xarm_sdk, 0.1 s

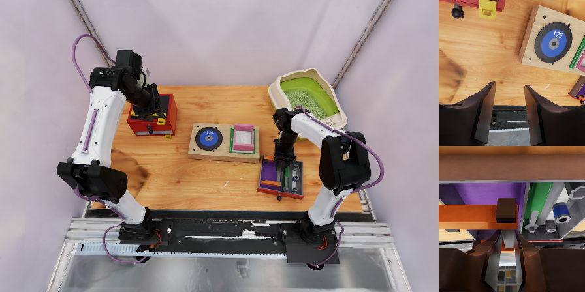R 244 -218 62, -18 2 -98, -18 -98 1, 14. L 347 254 272, 43 -11 -90, 18 -96 20, 39. Camera -115 11 854, 50 2 -86, 2 -100 -2
right.set_servo_cartesian([244.3, -217.7, 61.7, 179.4, 10.5, -10.6])
right.set_gripper_position(134)
left.set_servo_cartesian([347.1, 253.7, 272.0, 167.3, -23.2, 15.9])
left.set_gripper_position(383)

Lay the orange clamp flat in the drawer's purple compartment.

right.set_servo_cartesian([242.2, -218.2, 52.1, 179.1, 10.6, -9.7])
right.set_gripper_position(0)
left.set_servo_cartesian([347.1, 253.6, 272.2, 167.3, -23.2, 15.9])
left.set_gripper_position(393)
